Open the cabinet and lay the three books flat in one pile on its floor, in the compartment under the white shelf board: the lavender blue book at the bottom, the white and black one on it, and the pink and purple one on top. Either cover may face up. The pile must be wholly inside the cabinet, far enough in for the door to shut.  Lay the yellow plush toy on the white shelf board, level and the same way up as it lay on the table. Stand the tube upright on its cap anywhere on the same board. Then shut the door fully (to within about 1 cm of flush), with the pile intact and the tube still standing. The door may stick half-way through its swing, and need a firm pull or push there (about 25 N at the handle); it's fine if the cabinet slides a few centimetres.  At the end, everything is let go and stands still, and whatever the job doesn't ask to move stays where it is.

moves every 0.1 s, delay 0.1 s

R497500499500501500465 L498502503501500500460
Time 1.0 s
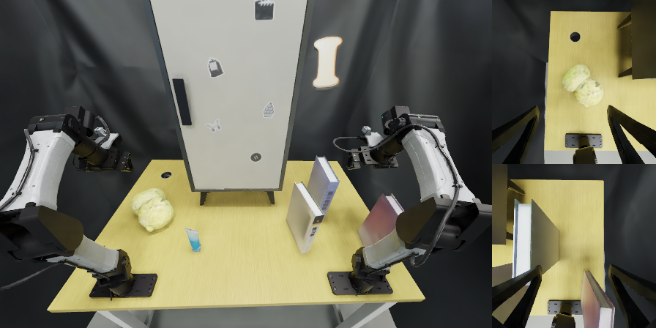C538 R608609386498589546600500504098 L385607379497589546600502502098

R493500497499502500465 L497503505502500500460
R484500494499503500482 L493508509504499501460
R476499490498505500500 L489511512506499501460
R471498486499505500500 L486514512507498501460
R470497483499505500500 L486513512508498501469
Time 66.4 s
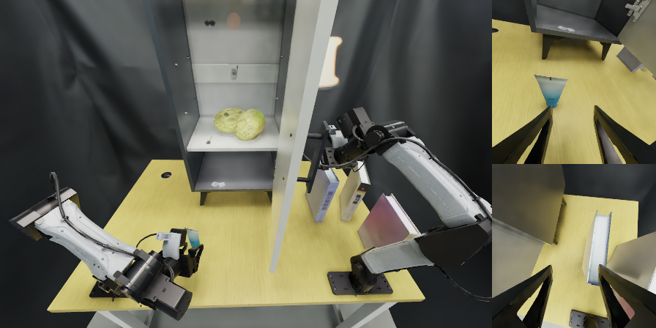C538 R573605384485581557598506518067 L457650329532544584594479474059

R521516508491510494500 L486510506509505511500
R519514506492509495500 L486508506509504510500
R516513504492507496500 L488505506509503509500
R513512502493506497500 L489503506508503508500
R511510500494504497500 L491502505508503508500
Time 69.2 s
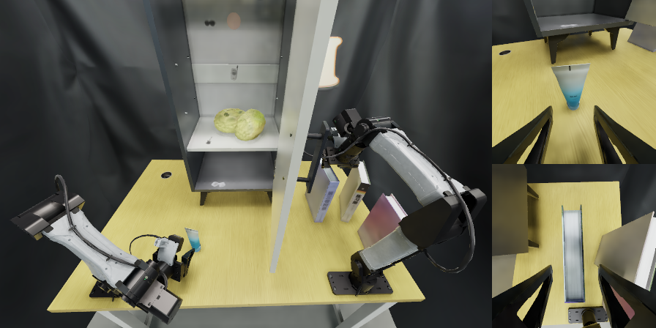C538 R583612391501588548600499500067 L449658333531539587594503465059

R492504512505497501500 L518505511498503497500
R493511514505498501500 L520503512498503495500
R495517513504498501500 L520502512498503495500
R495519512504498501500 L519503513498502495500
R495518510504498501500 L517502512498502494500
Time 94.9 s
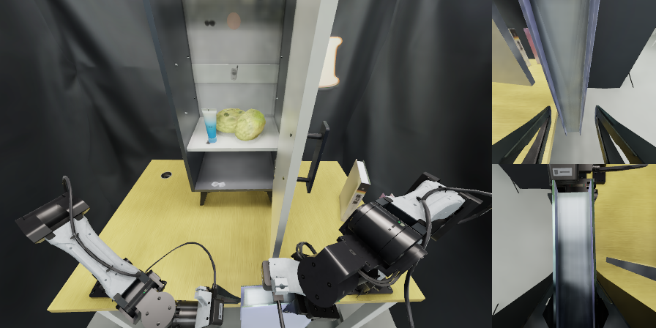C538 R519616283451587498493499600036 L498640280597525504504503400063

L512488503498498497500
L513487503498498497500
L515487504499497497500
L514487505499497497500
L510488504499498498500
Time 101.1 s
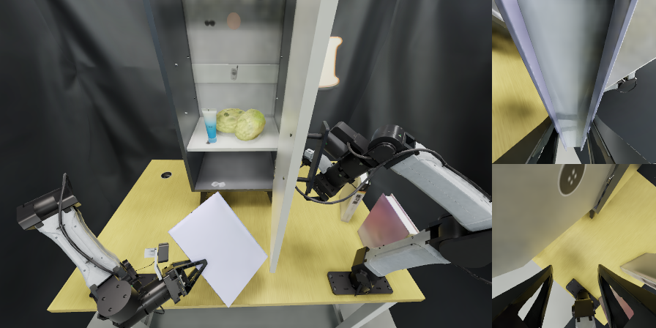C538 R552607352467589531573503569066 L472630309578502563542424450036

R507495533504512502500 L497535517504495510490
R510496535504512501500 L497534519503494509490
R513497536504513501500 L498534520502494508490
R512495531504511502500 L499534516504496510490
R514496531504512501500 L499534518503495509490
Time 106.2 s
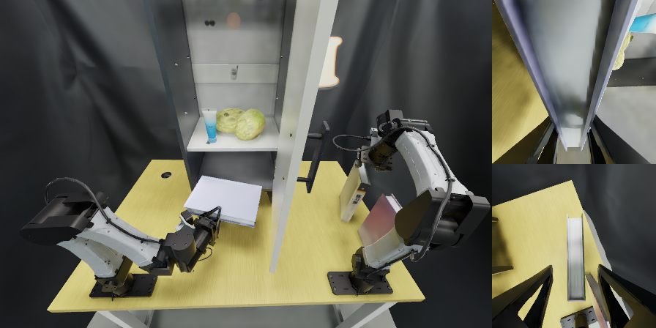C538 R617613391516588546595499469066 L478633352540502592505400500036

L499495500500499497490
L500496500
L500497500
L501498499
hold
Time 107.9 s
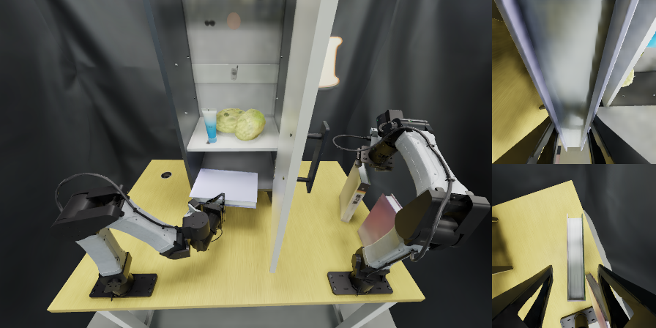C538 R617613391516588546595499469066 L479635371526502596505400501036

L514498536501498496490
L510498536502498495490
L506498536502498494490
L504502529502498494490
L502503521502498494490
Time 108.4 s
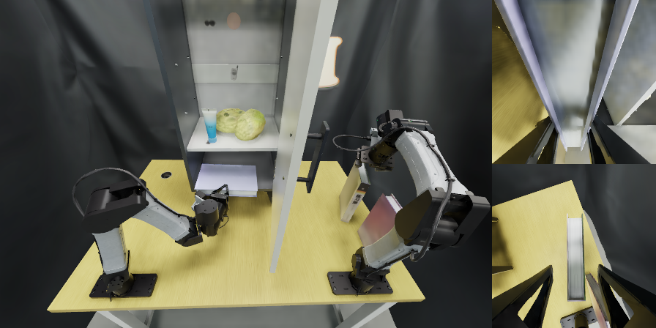C538 R617613391516588546595499469066 L480639386519503598506400502036

L505504509502500495490
L506507504502501497490
L506507502
L506507502501501500490
L505506502500501501525
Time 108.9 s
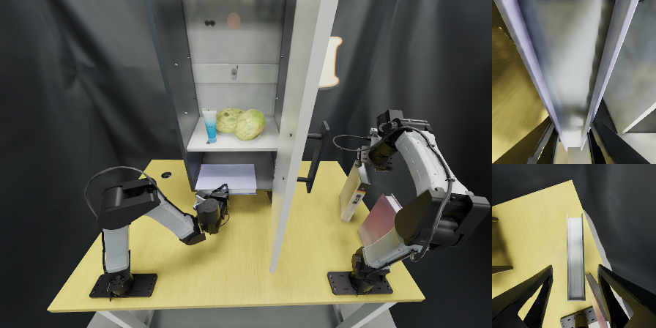C538 R617613391516588546595499469066 L480641389517501598502400501036

L505505501500501501525
L505505501500501501522
L504514501497501505500
L503515501497501506500
L503515501497501506500
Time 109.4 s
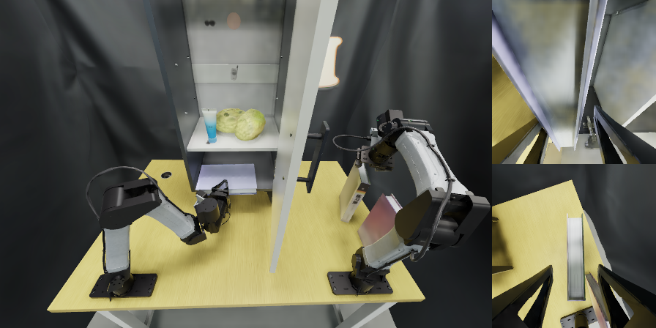C538 R617613391516588546595499469066 L480639390517498599498400498060

L504515501497501506500
R500499502 L503514501497501505500
R501498503502500500500 L501513500497500505500
R502500507503499500500 L497512497498498504500
R502502509505499499500 L492511494498495503500
R503510511505499499500 L492511480498495503500
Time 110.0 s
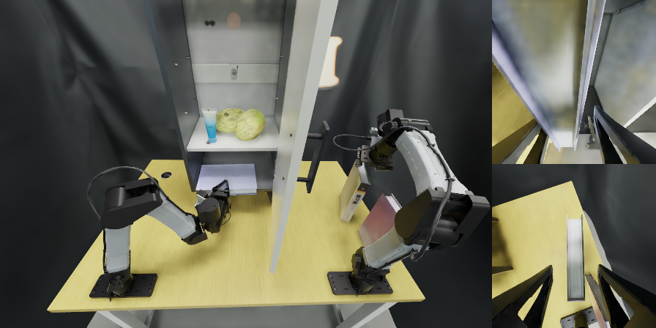C538 R618613392516587546595499469066 L481639390517498599498400498060

R502518510503499500500 L491512467498494503500
R502521508503499500500 L496515456497498505500
R502519508504500500500 L499517454497502508500
R501511506505500499500 L494515471497501508500
R501511506505500499500 L492512484497500510500
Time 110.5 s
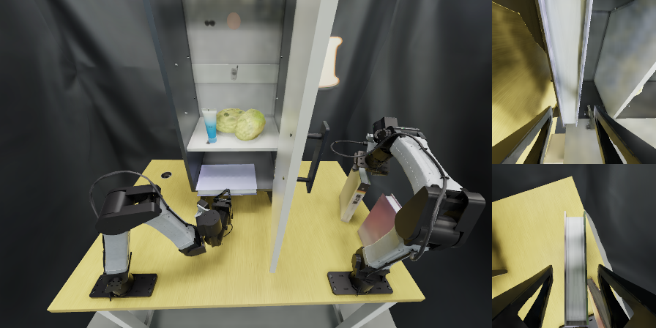C538 R619621394515588545595499469066 L484641377519499598498400499060

R501513506505499499500 L492511491497499513500
R501515503503500500500 L492505494497499511500
R500513501 L492501496497499510500
R500508501502500500500 L493498497498499508500
R500506500 L494498497498499507500
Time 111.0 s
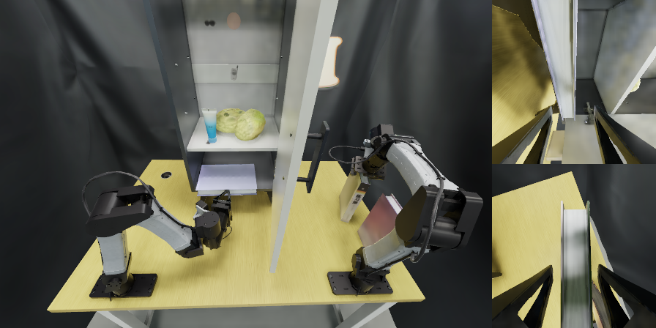C538 R619628395515588546595499469066 L483638375519500598500400500060

R500505499 L496501498498499506500
R500505499501500500500 L496503498498499507500
R499504498 L495502498498499506500
R499503498 L495501498499499505500
R499504498 L495500498499499504500
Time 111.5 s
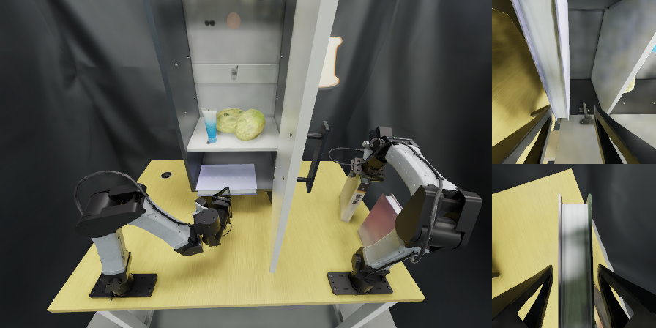C538 R619629395515588545595499469066 L483634375519499598499400499060

R499504497 L495502499499499504500
R499502498 L495504498499498505500
L495505498498498505500
L495506498498499505500
L494507498498499506500
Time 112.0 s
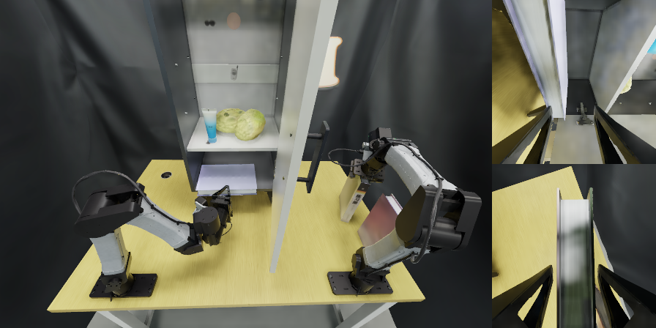C538 R619630394515588545595499469066 L483633375519498598497400499060

L494508498498499506500
L494509498498499506500
L495510498499499505500
L497508498499500504500
L498505499
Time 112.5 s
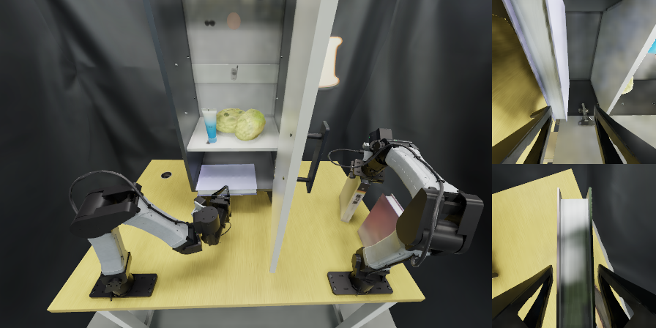C538 R619630394516587546595499469066 L482633375518500598501400500060

L500503499
hold
hold
hold
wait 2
R500501500499500501460
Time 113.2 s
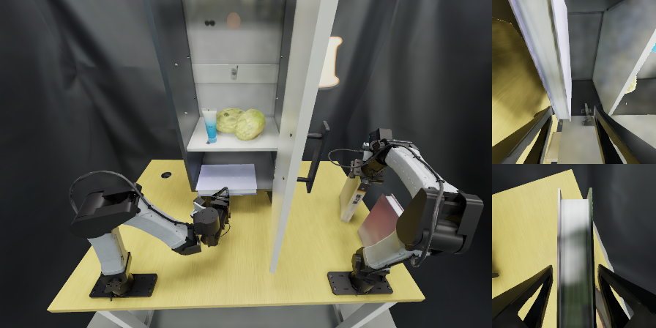C538 R619630394516587547595499469066 L482635375518501598503400501060

R500501500499500501460
R500501500499500500460
R500501500499500500469
R500501500499500500469
R500500500499500500469
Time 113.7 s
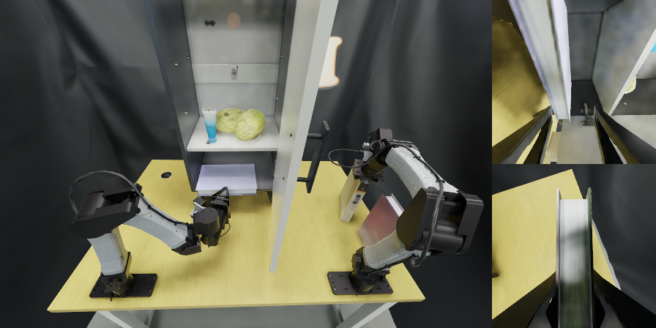C538 R619630394515587547595500469032 L482635375518501598502400500060

R500500498 L501500501
R499500497498500501490 L502500502
R497494494496499501490 L504501510500502501500
R495489491494498502490 L507501517500504501500
R484481492496493504490 L508501526500504501500
R473475493498488504490 L507501534500503501500
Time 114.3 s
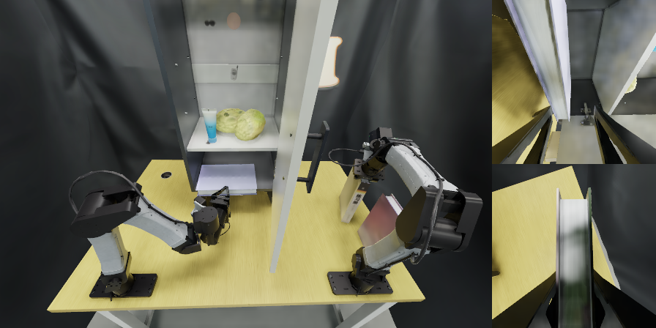C538 R618630393514589544595500470032 L482634377520501598502400500060

R462474494501483505490 L508502534500503501500
R453474497504480505490 L507503531499503502500
R456476499507481505490 L507503525499503502500
R457474497508481505490 L506504527499502502500
R455473493509480506490 L504505532
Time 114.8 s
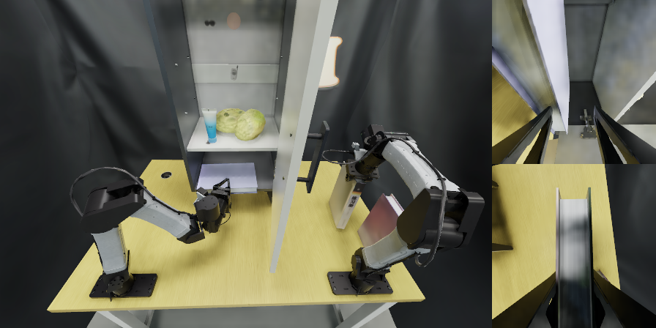C538 R606628389501593537599504488032 L483633387522500598501400500060

R458473492509481505490 L502506532
R458473489509481506490 L500507533499499503500
R458474486508480506490 L498507534498499503500
R462476487508482506490 L498507532498499503500
R461477482507480506490 L496507534498498503500
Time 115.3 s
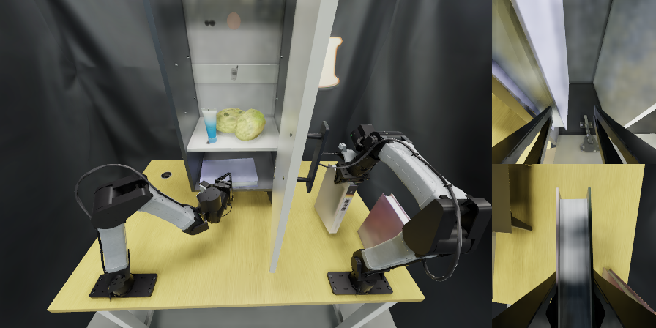C538 R591626383487593534599510511032 L484633395523500597501400500060

R460478479507479507490 L494507534498496503500
R465479481507481507490 L494507532499496502500
R464481477506480508490 L492507529499495502500
R464484473505479508490 L492507525499495502500
R468486475504481508490 L492506522499495502500
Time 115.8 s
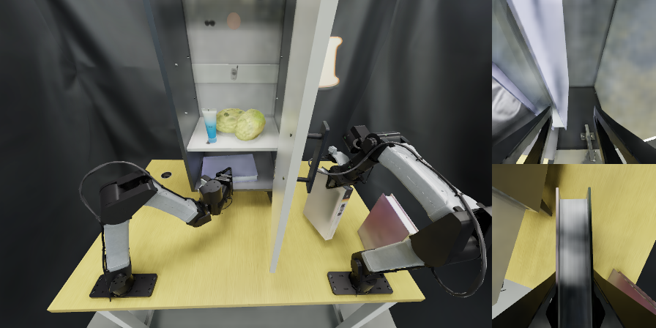C538 R579623374476593529593514533032 L484633403523500597501400500060

R468487470503480509490 L491506519499495502500
R468488467502478509490 L491506516499495502500
R472489471503481508490 L491506514499495502500
R472489467502479509490 L489505511499494501500
R472489464501478510490 L486504507499493501500
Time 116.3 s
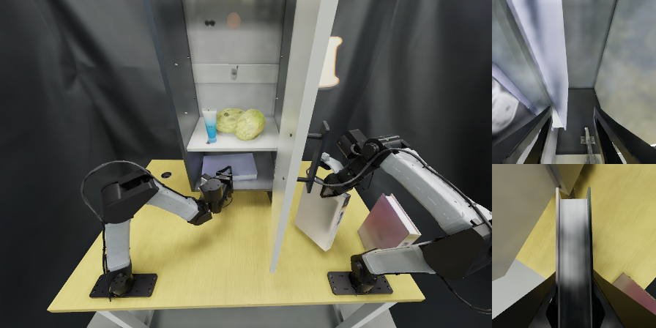C538 R569622363466592521583518553032 L483633405522500598500400499060

R475489469501481509490 L485504507499493501500
R475490464500479510490 L482504496499492501500
R476491460500477511490 L479504485499491501500
R480491467500481510490 L482501485500492500500
R480491462499479512490 L486496476501495500500
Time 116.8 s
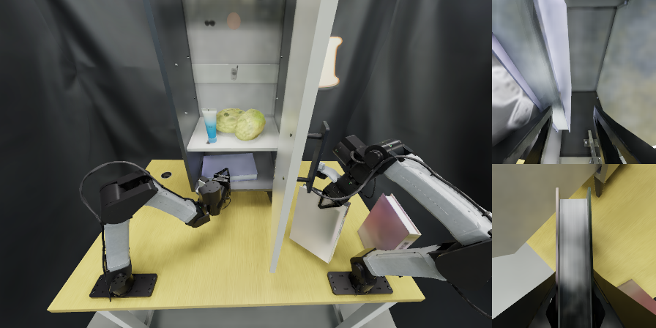C538 R563622351460591510567522571032 L480635403517501599503400501060

R479491459499476512490 L489493469502497499500
R478491453499472514490 L493492460502501503500
R478490449498471515490 L499488457504504506500
R480489450497471516490 L504486461505506509500
R481489451496471516490 L508486464506508512500
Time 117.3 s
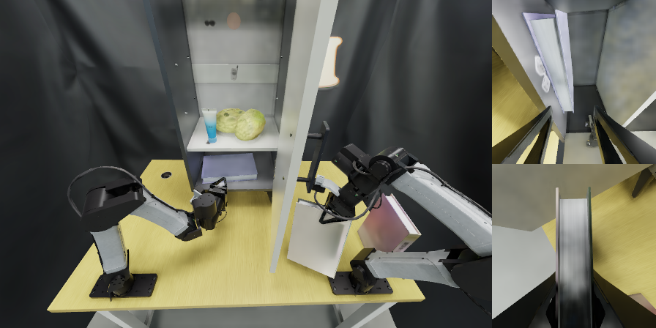C538 R559622337453588496542526587032 L479635388521501598508400500060

R482489453496471516490 L509486467507509514500
R483489453495471516490 L510486468508510515500
R485489454495471516490 L510486468508510515500
R486489455494471516490 L511487468509510515500
R488490456492471514490 L511488467509511515500
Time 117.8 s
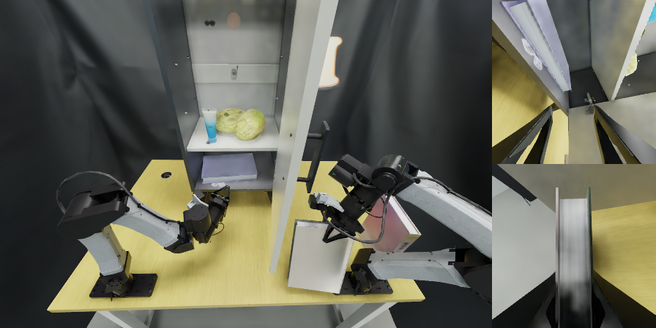C538 R555623322451584478508530595032 L483631373534498594524403490060

R488491457491471512490 L511490467509512515500
R487492458489472509490 L510491466509512515500
R487494459486474506490 L510492466510512515500
R487495459484477502490 L510494466510513515500
R488496459484479499490 L509496466510513516500
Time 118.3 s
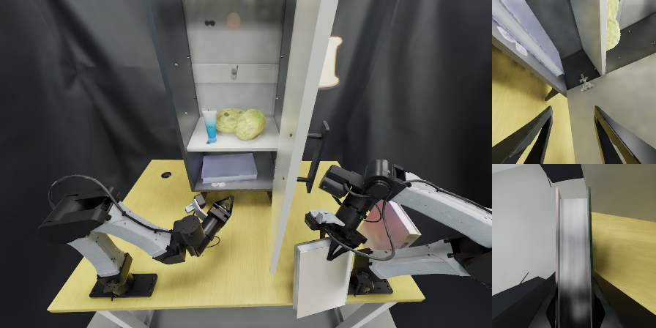C538 R553625310460582458476534591032 L487629359549496587537410475060

R491494457484481497490 L508496466510513515500
R494491456485483496490 L508497465511513515500
R499487456486484496490 L507501465511513516500
R502483455487486496490 L507503466512513517500
R505479456488487496490 L506503466512513516500
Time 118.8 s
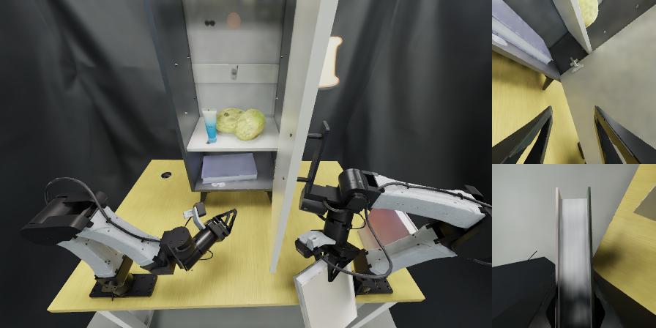C538 R551629299483582446457543579032 L489627345564495577545421458060

R508477456489488496490 L505504466512513516500
R510478458490489496490 L504505465512513516500
R513479459491489495490 L503506465512513516500
R511481461493490495490 L502507466513513515500
R509482463495491494490 L501509467513513515500
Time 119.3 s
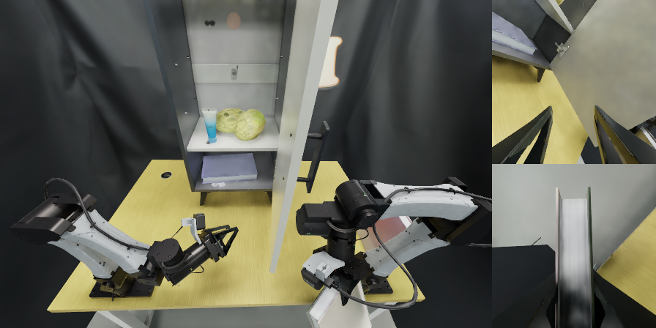C538 R553627285498582443443546568032 L490627330576497565548435441060

R503484466499495495490 L501511467513513515500
R497487469503498495490 L500510466513514514500
R486486473506504499490 L499510466513514514500
R477485475509508502490 L498511467514514514500
R468483482509514507490 L498512467514514514500
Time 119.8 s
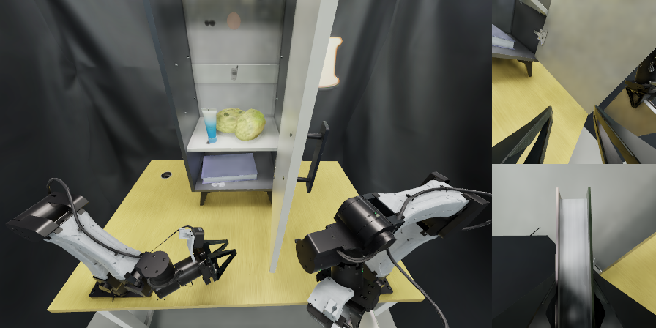C538 R552626274507587450438543566032 L489630317587501550544452424060

R462480487509518510490 L498513468514514513500
R460481497508522512490 L498514468514514513500
R458480502507524514490 L497514468514514513500
R459481507507525515490 L497514468514515513500
R460481509506525516490 L497514468515515512500
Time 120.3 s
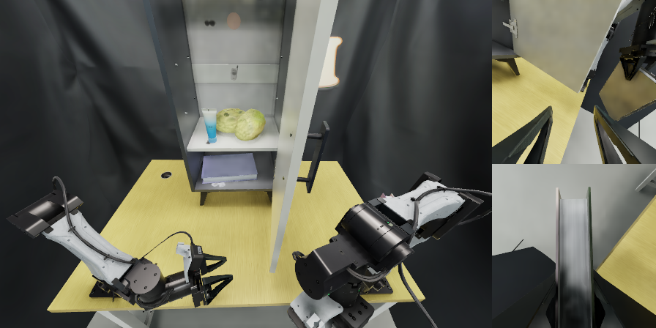C538 R539623273490594466450524583032 L488634304594507534534470411060

R460481511506525518490 L498514469515515512500
R460480512506525519490 L499513468515515512500
R460479513505525520490 L501511470514515511500
R462478512504523520490 L503506472512513509500
R466477509502520519490 L505500477510511506500
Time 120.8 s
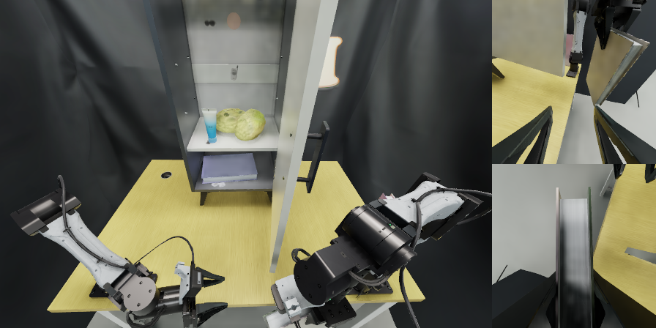C538 R530623279471595485472507596032 L486639292597517518520490402060

R470478506501516518490 L506497479507509504500
R474479504500513517490 L506497482506508504500
R476479502500511516490 L506497484505507503500
R478480501500510515490 L507497485504506503500
R480481500499508514490 L506497488503504502500
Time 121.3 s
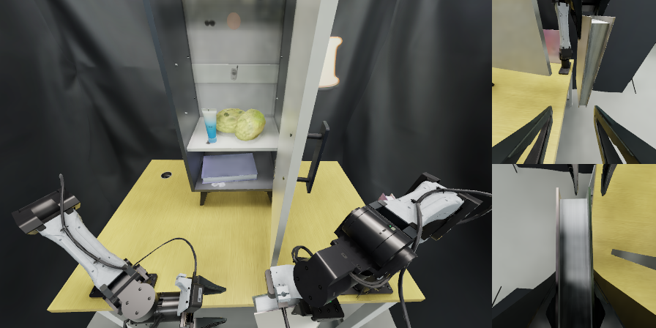C538 R524622283462592495487500599032 L487640286597521509510499400060

R482482500499506513490 L507495489502504501500
R483483499499505512490 L507493489501503500500
R484484498499504512490 L507492490
R484484498499504511490 L507493492
R485484497499503511490 L505494494
